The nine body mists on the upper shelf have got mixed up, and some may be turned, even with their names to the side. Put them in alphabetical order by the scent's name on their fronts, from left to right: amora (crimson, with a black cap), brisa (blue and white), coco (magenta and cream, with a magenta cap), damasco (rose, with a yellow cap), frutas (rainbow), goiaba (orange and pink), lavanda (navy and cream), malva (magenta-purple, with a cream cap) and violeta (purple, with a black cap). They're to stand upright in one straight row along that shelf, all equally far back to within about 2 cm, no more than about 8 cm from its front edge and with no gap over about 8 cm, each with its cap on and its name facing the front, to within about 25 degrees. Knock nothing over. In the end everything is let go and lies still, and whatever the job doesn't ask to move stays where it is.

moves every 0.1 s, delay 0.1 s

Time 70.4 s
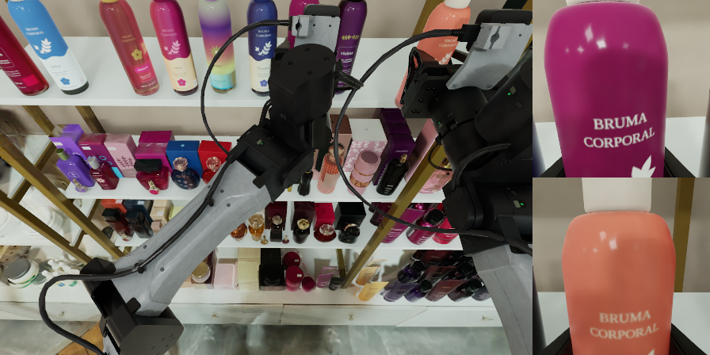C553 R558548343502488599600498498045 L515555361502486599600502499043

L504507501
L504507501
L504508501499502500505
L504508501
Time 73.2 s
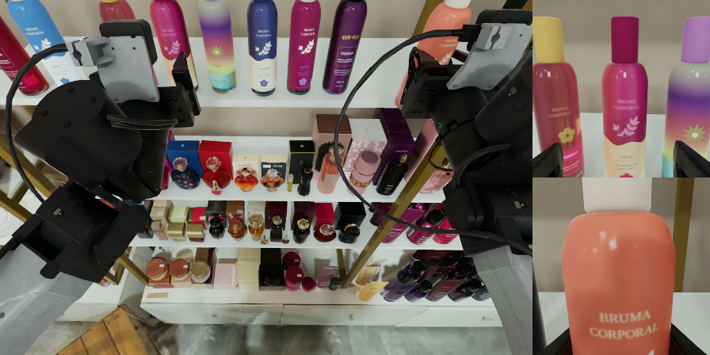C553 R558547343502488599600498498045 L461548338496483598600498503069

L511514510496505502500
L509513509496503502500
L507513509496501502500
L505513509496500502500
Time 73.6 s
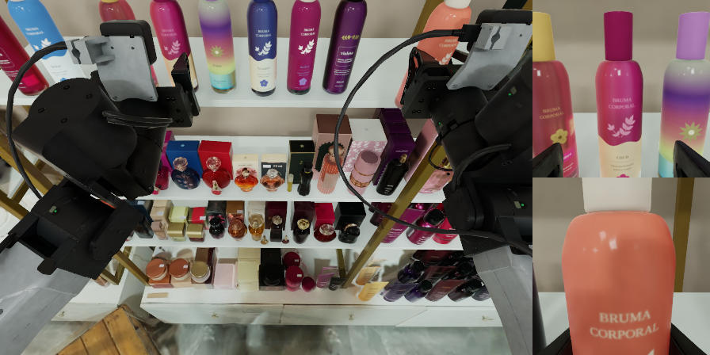C553 R558547343502488599600498498045 L463549339501484599600498499069

L504511508497500502500
L503508506
L501503502
hold
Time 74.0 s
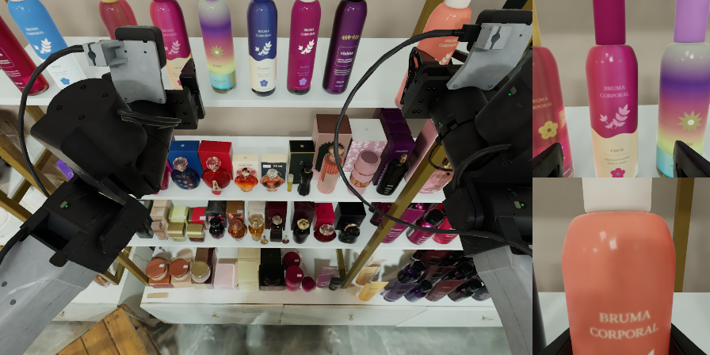C553 R558547343502488599600498498045 L464552341501487599600500499069

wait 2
L498500500
L497500500
L494500513
L492499525
L494497535
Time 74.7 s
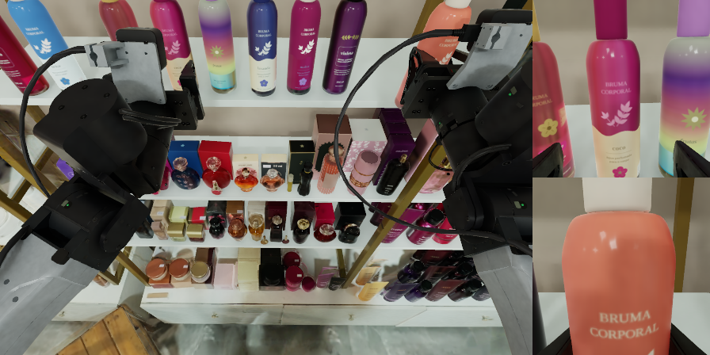C553 R558547343502488599600498498045 L462554344500489599600501500069

L499491537
L501485528504502497500
L500482520505502497500
L499483515506502497500
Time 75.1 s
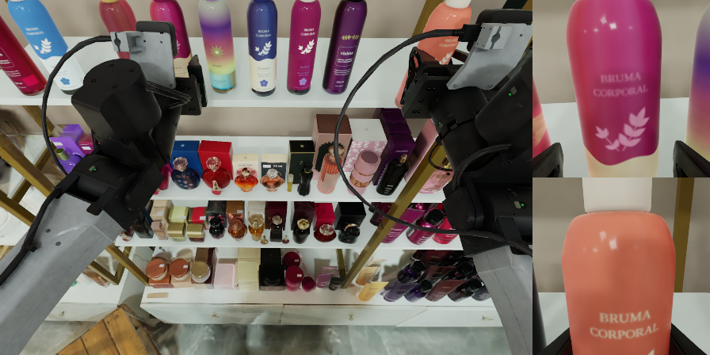C553 R558547343502488599600498498045 L462557356501492600600502500069

L499484513506501497500
L499488511505501497495
L499489510505500497495
L499486505505500497494
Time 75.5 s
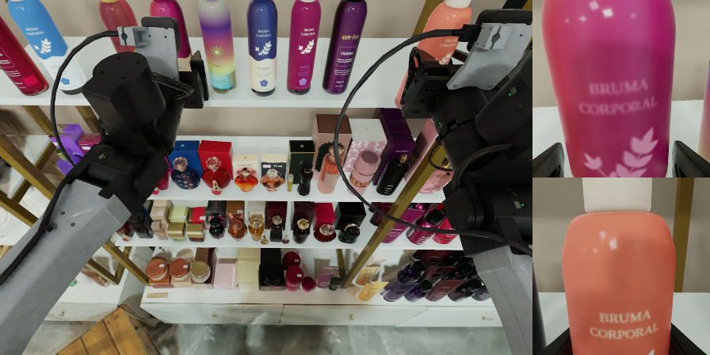C553 R558547343502488599600498498045 L462559361501492600600502499065

L498482501506500497500
L498480498506500497494
L497479497506500497500
L497480497506500497494
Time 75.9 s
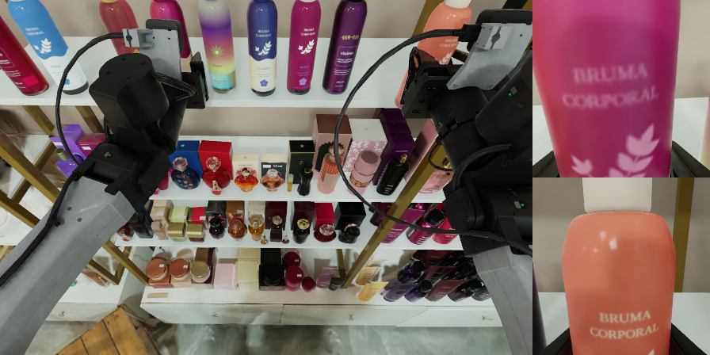C553 R558547343502488599600498498045 L462560362502493600600502499058

L497480498506500497500
L497483498505500497487
L498490499503500498489
L499497500501500499487
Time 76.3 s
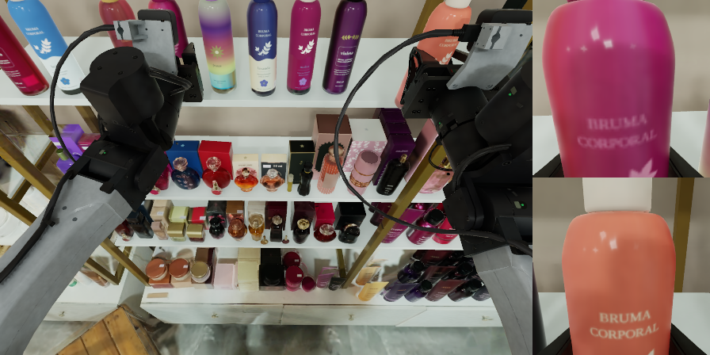C553 R558547343502488599600498498045 L462555361502488599600500498047

L499497500501500500490
L500492499501500500490
L500486498501500500491
L500481485
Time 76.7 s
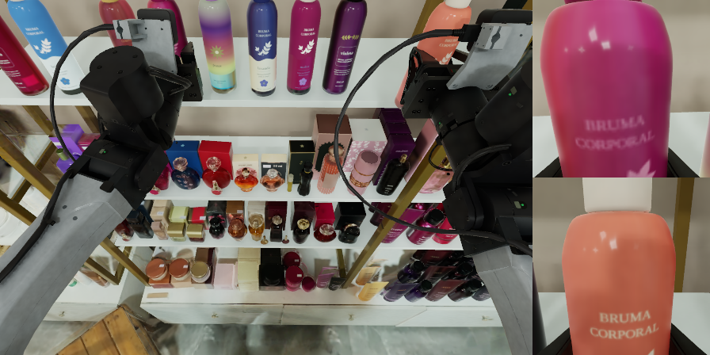C553 R558547343502488599600498498045 L462556362502489599600500498046

L499476471
L499475451503500499490
L496474435504499499490
L485475429505499499490
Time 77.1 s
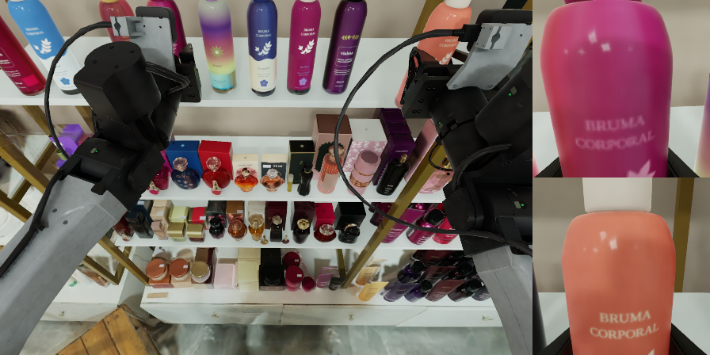C553 R558547343502488599600498498045 L462555355503492600600501498046

L471477434505499499490
L449483454504498499490
L434492472503498500490
L430499489
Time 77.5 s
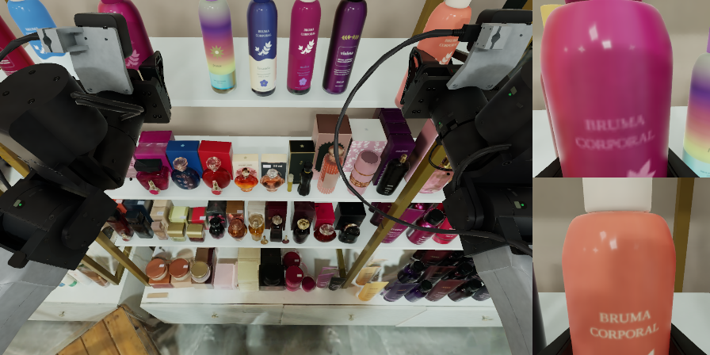C553 R558547343502488599600498498045 L451548340500488599600500500046

L438503497500503500490
L462502504500507500490
L481499507501510500490
L500497506502510500490
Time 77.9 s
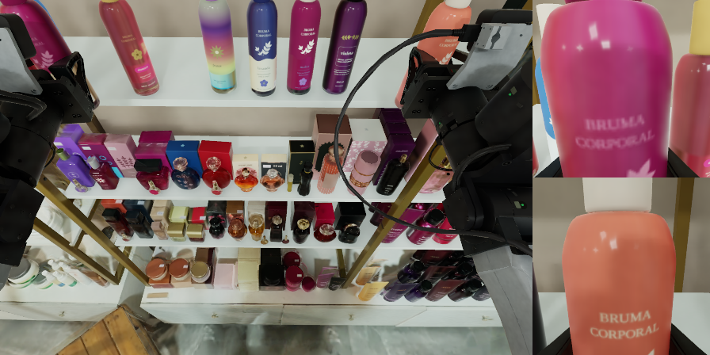C553 R558547343502488599600498498045 L424550341493490599600498507046

L510493502503509501490
L511485494505506501490
L507480490507503501490
L505480489507502501490
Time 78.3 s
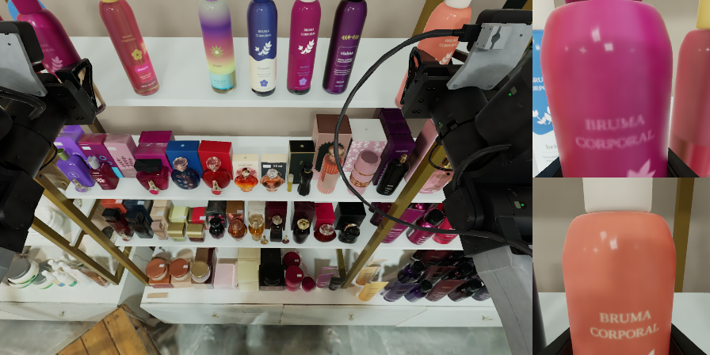C553 R558547343502488599600498498045 L426553344500493600600498500046

L504480489507501501490
L503480490507501501490
L503481490506500501490
L502483491506500501490
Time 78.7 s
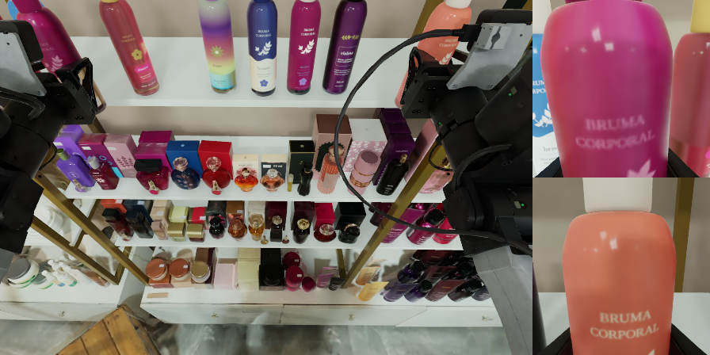C553 R558547343502488599600498498045 L427552343501491600600498499046

L501488494504500500490
L500494497
hold
L500505503
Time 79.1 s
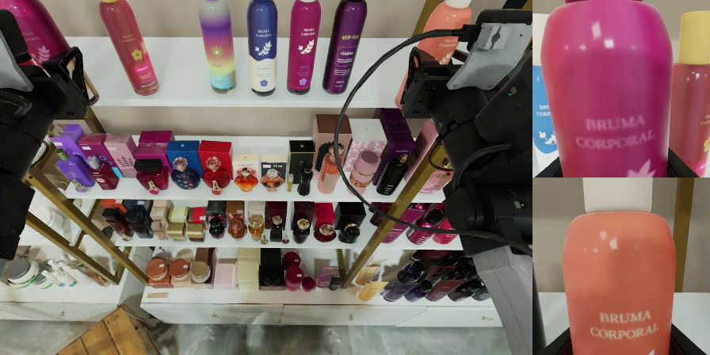C553 R558547343502488599600498498045 L427547341501486599600499499046

L499506503
L499506503
L499505503
L499505503
L499505503
L499505503
L500505503
L500505503
L500504502
L499504502
L500502501
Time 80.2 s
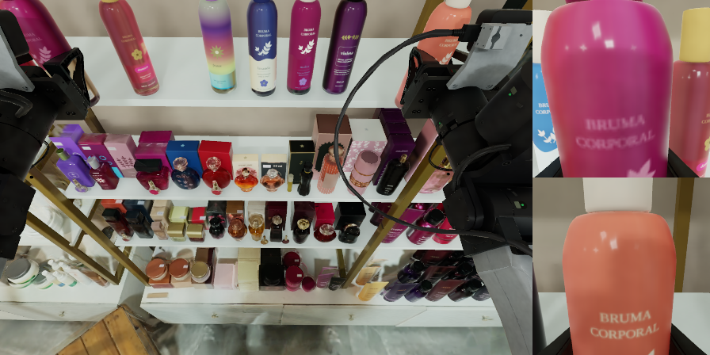C553 R558547343502488599600498498045 L427548341501487599600498499046

hold
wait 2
L500501513
L501503526
L500502535
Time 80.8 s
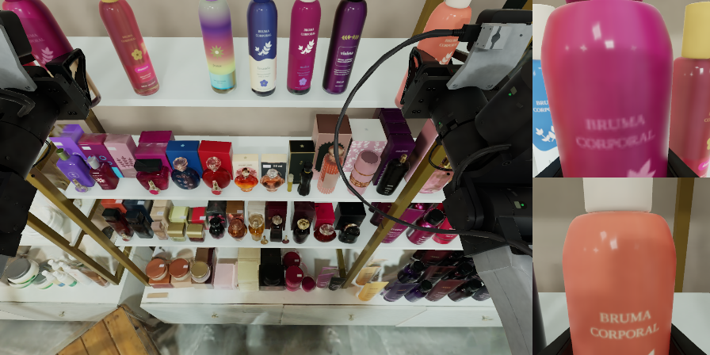C553 R558547343502488599600498498045 L427549344501489599600498499046

L501500536
L501495528503500501490
L501489519506499501490
L501489513507499501490
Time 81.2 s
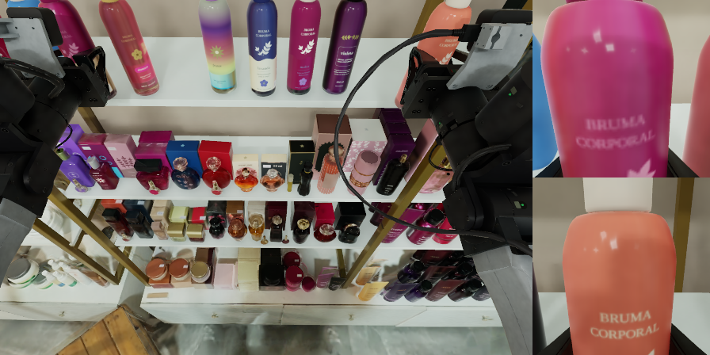C553 R558547343502488599600498498045 L427555357501494600600498498046

L501491512507499501490
L500494510506499501490
L500498509506499501490
L500501505505499501490
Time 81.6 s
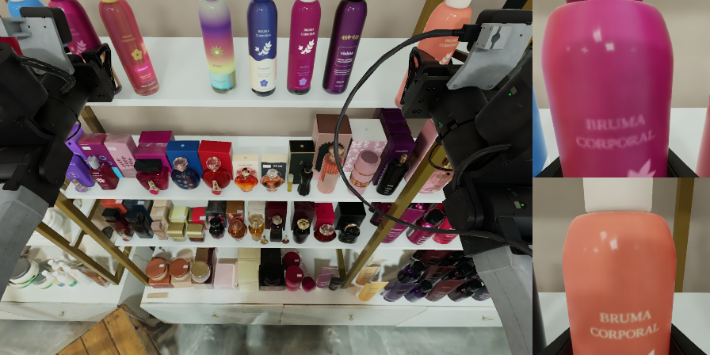C553 R558547343502488599600498498045 L427555360501491600600498498046

L501506502504499501490
L501508501503499501490
L501507501
L500506500
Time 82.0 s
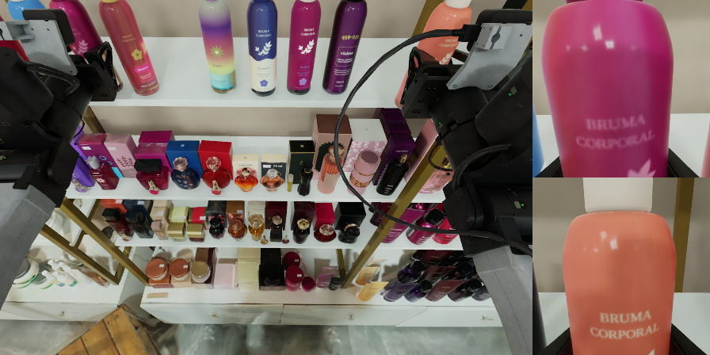C553 R558547343502488599600498498045 L427555361501488599600498498046

L500506499
L500507500500500501505
L501507500
L500506499499500501514
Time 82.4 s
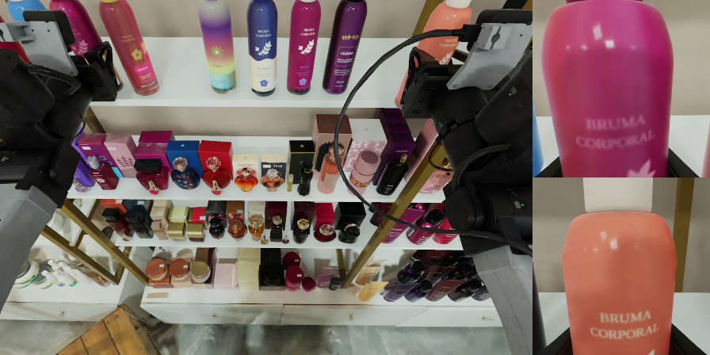C553 R558547343502488599600498498045 L427555361501485599600498498046

L500506499498500500505
L500507499497500500511
L500509500496500500506
L500510502496500500505
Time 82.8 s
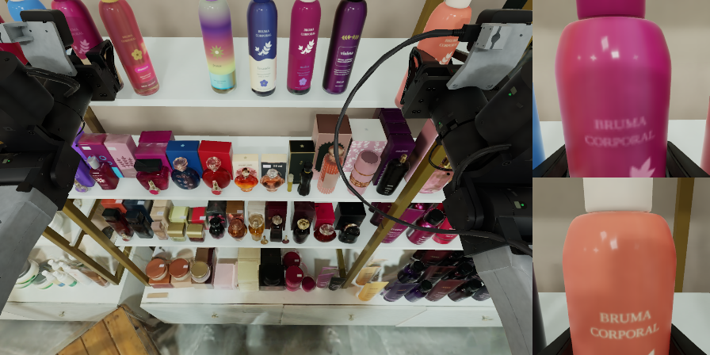C553 R558547343502488599600498498045 L427554361501484599600498498057

L500510502496500500500
L500507498496500500500
L500503494497500500500
L500498483
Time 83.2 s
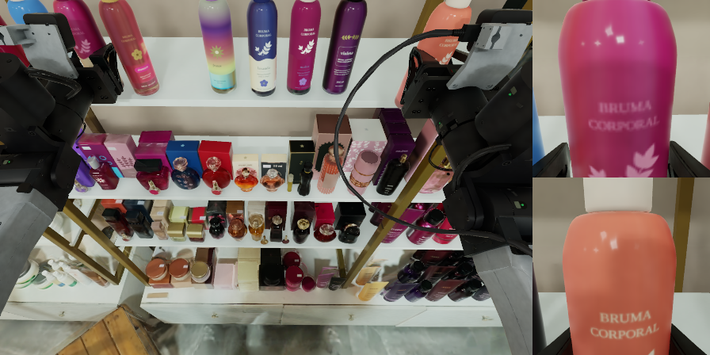C553 R558547343502488599600498498045 L427556361501486599600498498060

L500494473
L500492460
L500490452
L510493454500494500506
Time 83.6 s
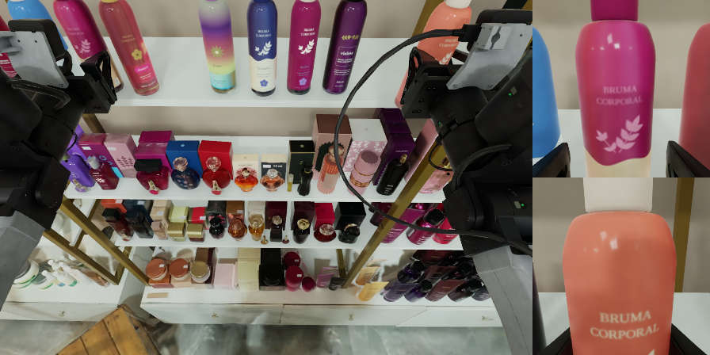C553 R558547343502488599600498498045 L427554349501486599600498498060

L519496460499489500506
L535502478497479500509
L540508493496469500506
L537512506495460500508
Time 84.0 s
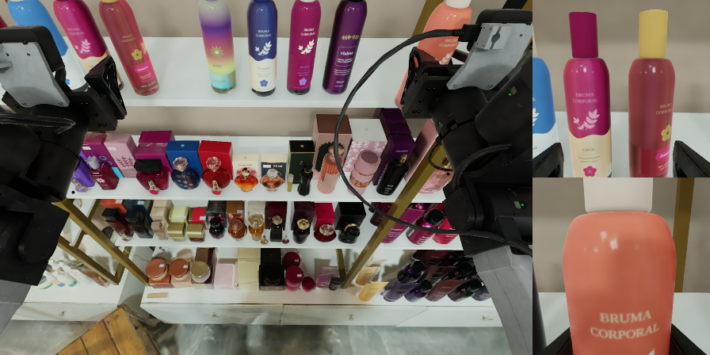C553 R558547343502488599600498498045 L443550336494484598600498506071

L529507511496454501505
L512498510499457500500
L499490506502464498500
L487486499504475497500
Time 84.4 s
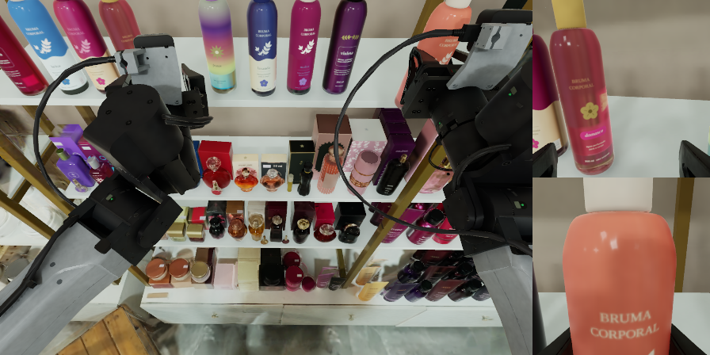C553 R558547343502488599600498498045 L459555342463488592593506538076

L485485495504484496500
L489489495503492497500
L494492499502496498500
L498495501
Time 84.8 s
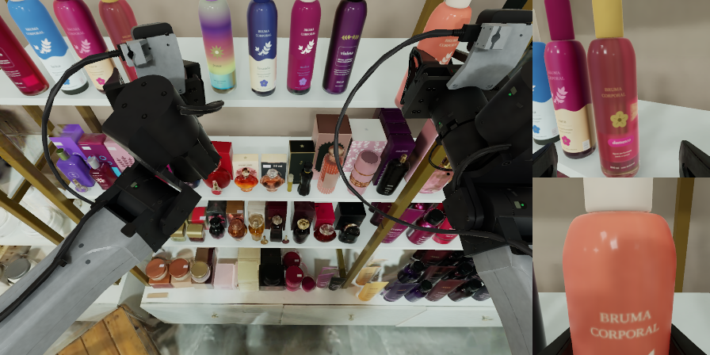C553 R558547343502488599600498498045 L455553341451487586587502550076

L499495502
L501496503
L502499504
L503503504
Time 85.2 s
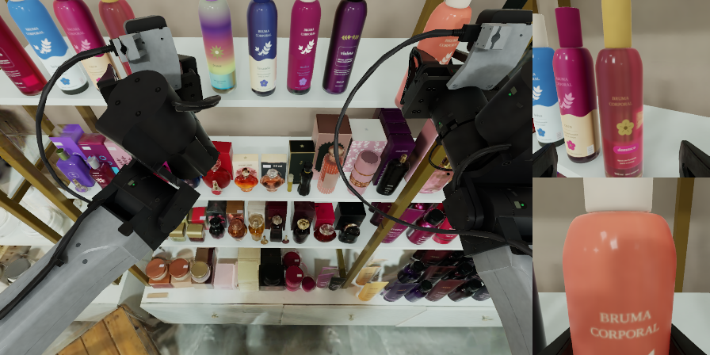C553 R558547343502488599600498498045 L454551340450486585586500551076

L502504503
L501502501
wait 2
L491501512
L482501523500499500500
L475501537
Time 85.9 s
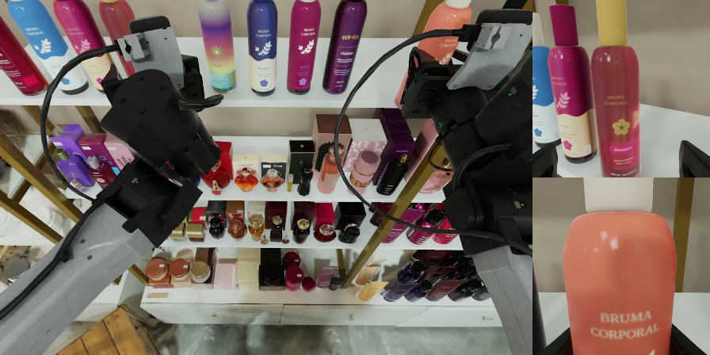C553 R558547343502488599600498498045 L452551343449486585585501552076

L473502545
L481503539500503500500
L489504530500504500500
L495504522500505499500
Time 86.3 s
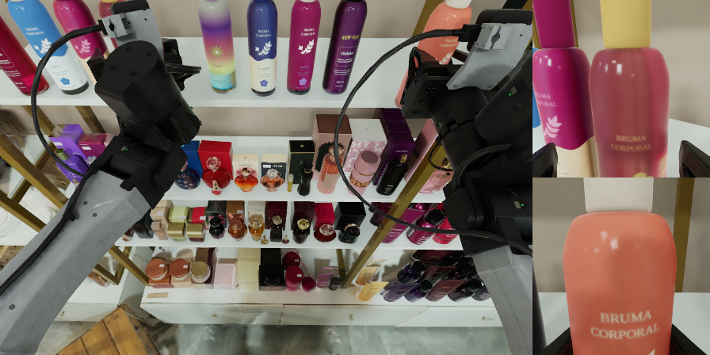C553 R558547343502488599600498498045 L444552354446486583583502555076

L495502518501505499500
L494504515501504499493
L495507512501503499493
L498505509501502499491
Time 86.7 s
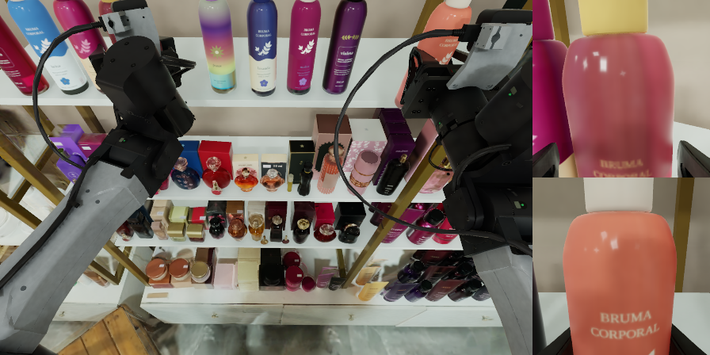C553 R558547343502488599600498498045 L442553359448486584585502553070

L500504506501502498494
L500503505501502498492
L499502504501502498494
L499501503501501499491
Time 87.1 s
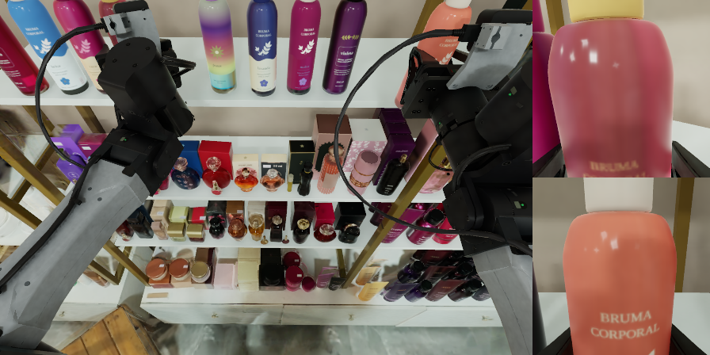C553 R558547343502488599600498498045 L442554360448487585585502552059

L499501503501501499494
L499501502501501499486
L500501502501501499489
L499501501500500499487
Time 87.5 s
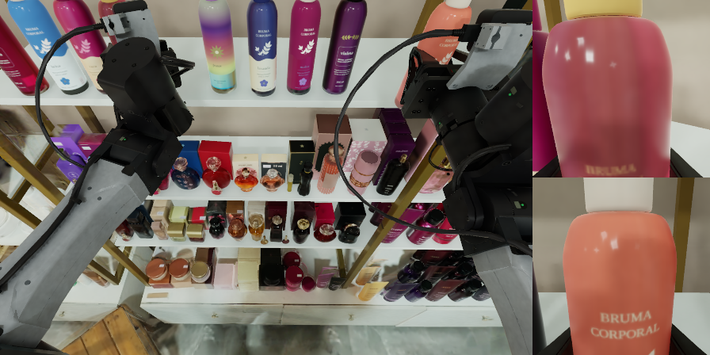C553 R558547343502488599600498498045 L442554361449486585586501551046

L499501501500500500490
L500495501500503500491
L501490501500506500491
L503490500500513500490
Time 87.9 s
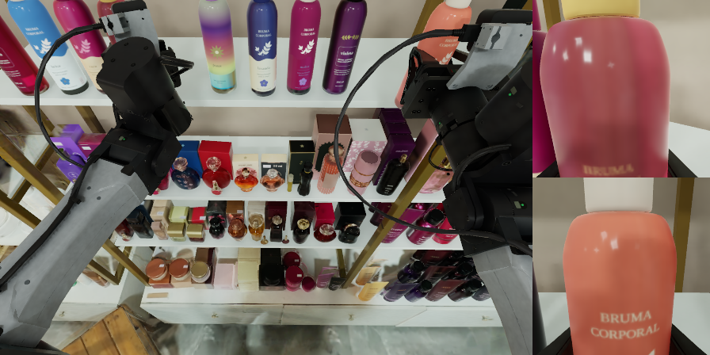C553 R558547343502488599600498498045 L442554361451487586587501550045

L505490499501519500490
L507491496501525500490
L509491492501528499490
L512491491501530499490
